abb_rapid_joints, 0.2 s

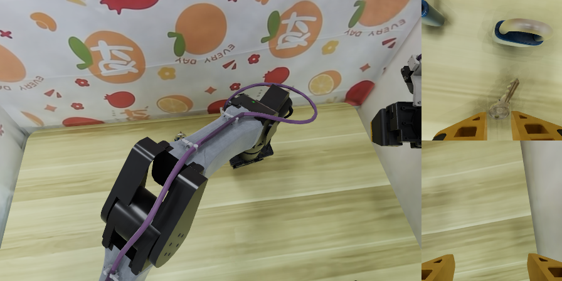R joints -21 75 84 -75 -5 -12, 265 -319 248, 41 -6 -91, -15 -99 0, 54. L joints -44 128 103 -53 -10 -54, 365 -78 40, 27 0 -96, 19 -98 6, 15. Camera 1 39 695, 54 -6 -84, -11 -99 0
T_ROB_R: MoveAbsJ [-21.2,75.1,84.1,-75.3,-5.0,-11.7], vmax, fine, tool0;
T_ROB_R: g_MoveTo 54.0;
T_ROB_L: MoveAbsJ [-43.7,127.8,102.7,-53.2,-10.5,-54.2], vmax, fine, tool0;
T_ROB_L: g_MoveTo 14.9;

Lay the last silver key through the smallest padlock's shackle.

T_ROB_R: g_MoveTo 54.7;
T_ROB_L: MoveAbsJ [-42.8,128.2,103.5,-53.3,-10.2,-54.2], vmax, fine, tool0;
T_ROB_L: g_MoveTo 10.8;
